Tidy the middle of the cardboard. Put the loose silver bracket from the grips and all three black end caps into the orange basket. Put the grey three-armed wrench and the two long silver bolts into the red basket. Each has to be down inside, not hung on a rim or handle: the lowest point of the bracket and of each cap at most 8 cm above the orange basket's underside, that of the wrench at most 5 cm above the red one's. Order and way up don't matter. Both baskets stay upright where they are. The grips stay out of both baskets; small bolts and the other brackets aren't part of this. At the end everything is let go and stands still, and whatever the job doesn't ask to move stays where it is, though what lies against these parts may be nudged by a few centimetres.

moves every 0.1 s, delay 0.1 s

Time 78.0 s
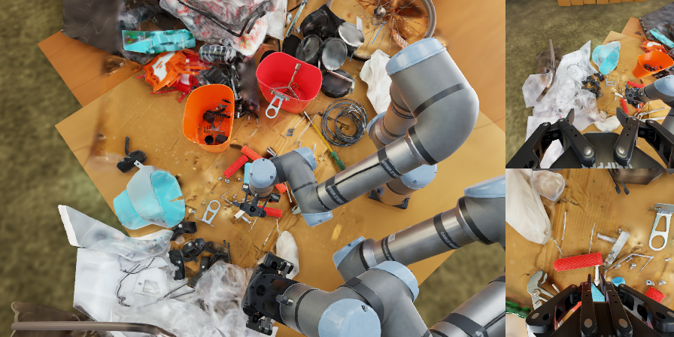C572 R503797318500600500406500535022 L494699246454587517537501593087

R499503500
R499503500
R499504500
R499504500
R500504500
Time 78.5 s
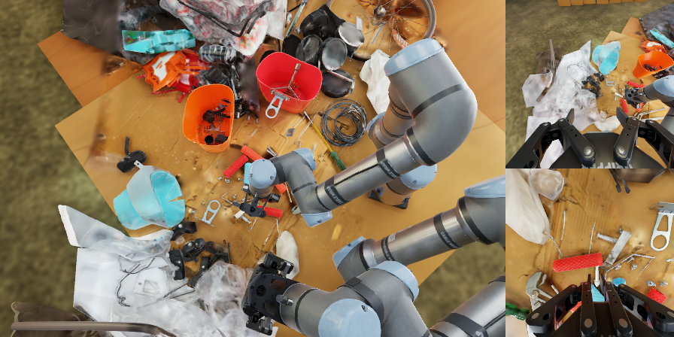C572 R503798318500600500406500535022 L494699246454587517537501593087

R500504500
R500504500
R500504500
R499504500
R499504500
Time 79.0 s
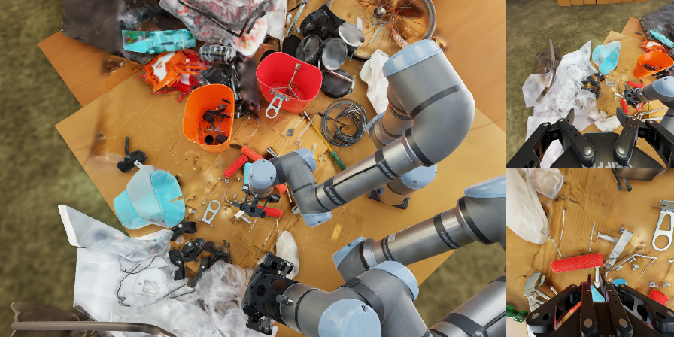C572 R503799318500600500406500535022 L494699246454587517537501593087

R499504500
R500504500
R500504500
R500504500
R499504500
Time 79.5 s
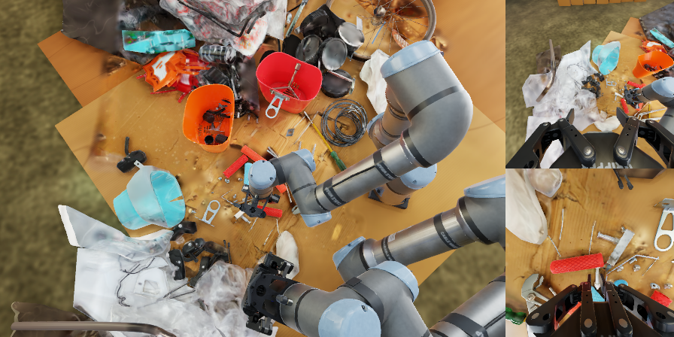C572 R503800318500600500406500535022 L494699246454587517537501593087

R499504500
R499504500
R499503500
R499503500
R499503501
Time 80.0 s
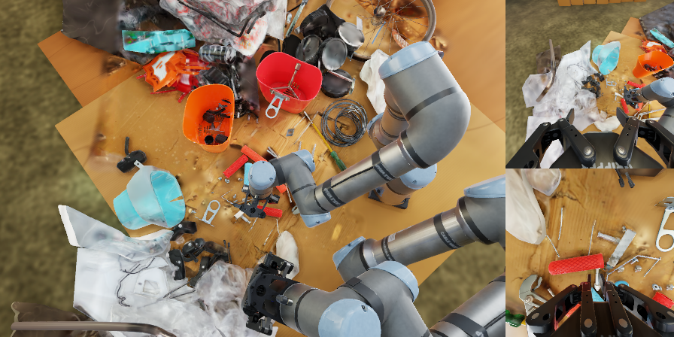C572 R503801318500600500406500535022 L494699246454587517537501593087

R498503501
R499503501
R499504500
R499503500
R499503500
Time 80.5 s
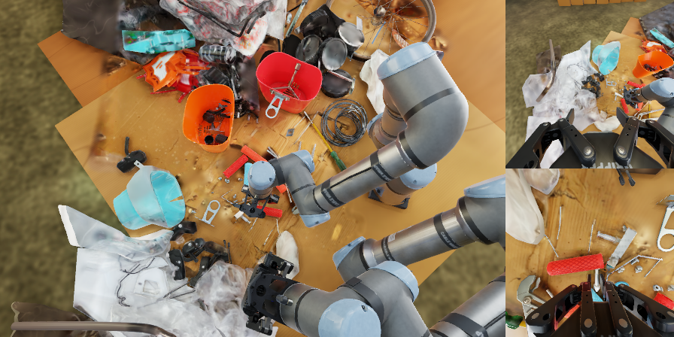C572 R503802318500600500406500535022 L494699246454587517537501593087

R499503500
R499503500
R499503500
R499502500
hold
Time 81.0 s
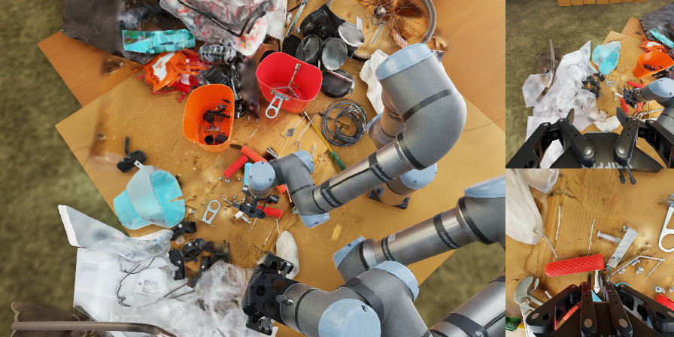C572 R503803318500600500406500535022 L494699246454587517537501593087

hold
hold
hold
R500500500500500500478
R500500500500500500478
R500499500500500500478
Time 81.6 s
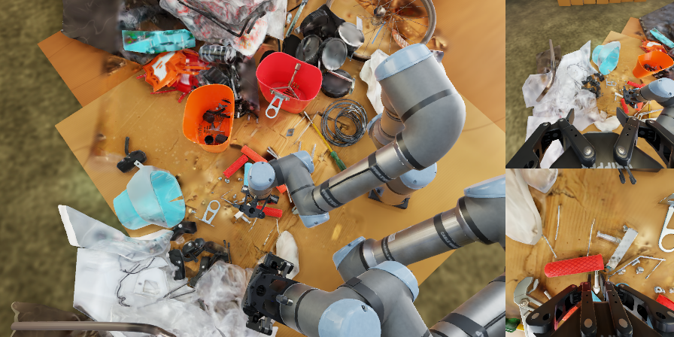C572 R503804318500600500406500535022 L494699246454587517537501593087

hold
R500484501500500500486
R501468501500500500486
R503447509500500500486
R505430517
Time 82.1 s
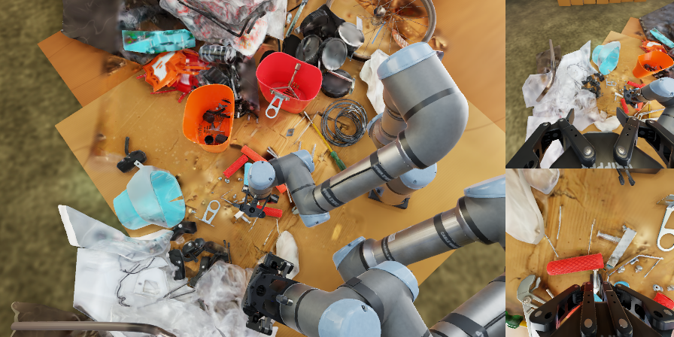C572 R503801318501600500406501535014 L494699246454587517537501593087

R512426533498499498490
R517427547496499497490
R516445541496499497490
R519450549496499497490
R521452555495498497490
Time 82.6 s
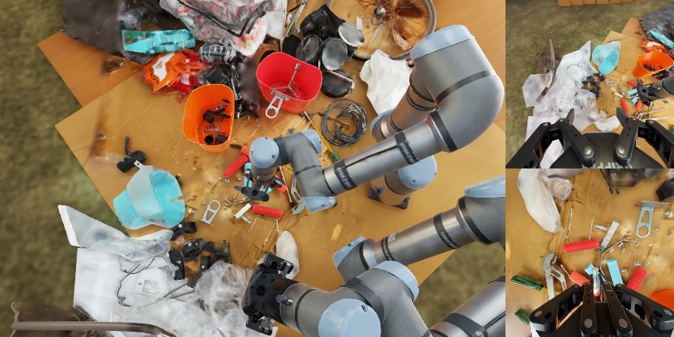C572 R506781328503600498406503535014 L494699246454587517537501593087

R523450563495498496490
R526446569495498496490
R520458554496499497490
R522457556496499497490
R522455558495499497490
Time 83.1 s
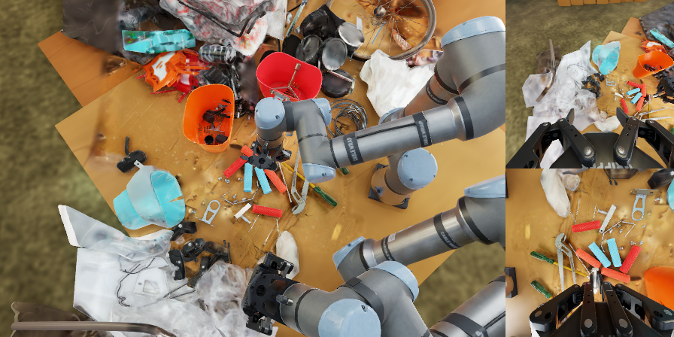C572 R513767346507600493406509533014 L494699246454587517537501593087

R525451565495498496490
R526447570494498496490
R521458555495498497490
R522457557495499497490
R523455559495499496490
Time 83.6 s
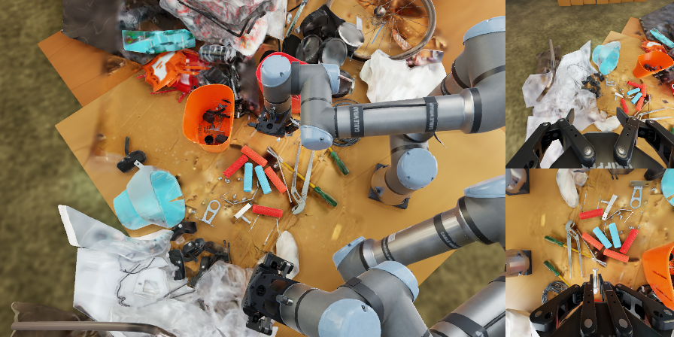C572 R520754364511599488406514531014 L494699246454587517537501593087

R525451565495499496490
R527447570495498495490
R521459555496498496490
R522458556496498496490
R522456559495498496490
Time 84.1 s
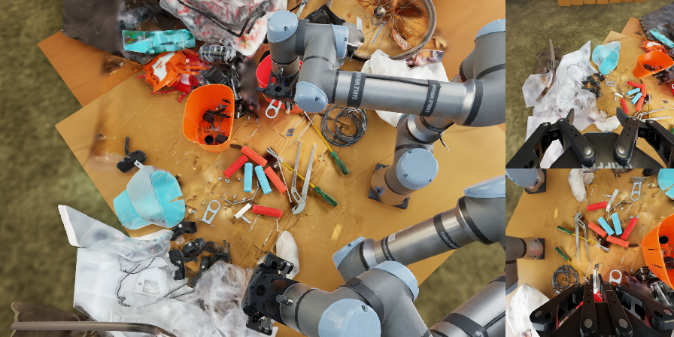C572 R528739384515597483406520528014 L494699246454587517537501593087

R524454563495499496490
R525451567495499496490
R520462551496499497490
R514474535497499498490
R508485520
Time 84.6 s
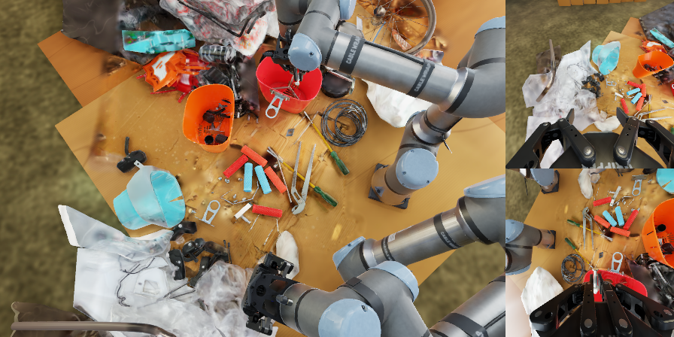C572 R534728400519596479407524526014 L494699246454587517537501593087

R504492510
R502496505
R501498502
hold
hold
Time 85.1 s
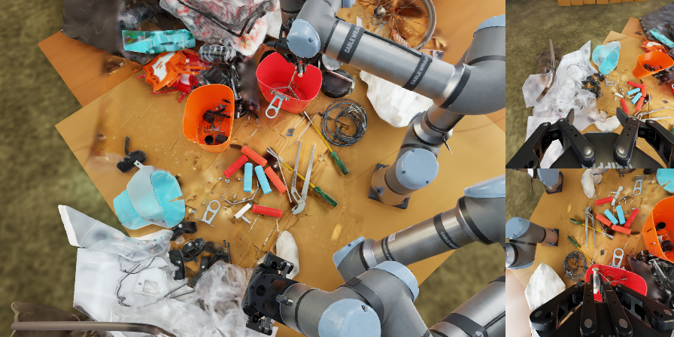C572 R536725403520595478407525525014 L494699246454587517537501593087

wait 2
R497504501
R493514505501502501490
R486530510501504503490
R479549517502507505490
R473568523502509506490
R470584528502512508490
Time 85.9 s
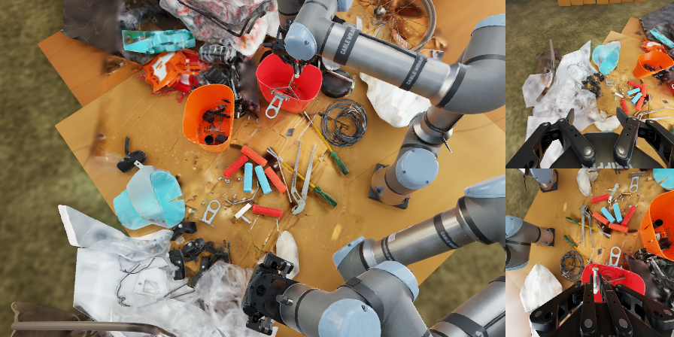C572 R533731406517596478407523528014 L494699246454587517537501593087

R471598530502513509490
R474607531502515510490
R480612530502516510490
R487613528502516511490
R494609525502516511490
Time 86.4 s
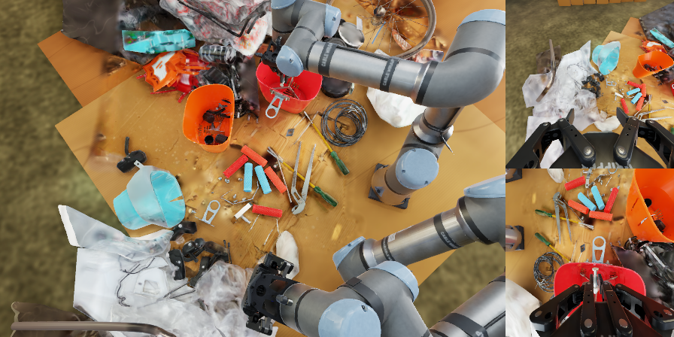C572 R525759415505598479410514541014 L494699246454587517537501593087

R501602520502515510490
R506591516502514510490
R510578511501512508490
R511562508501510507490
R510545505501507505490
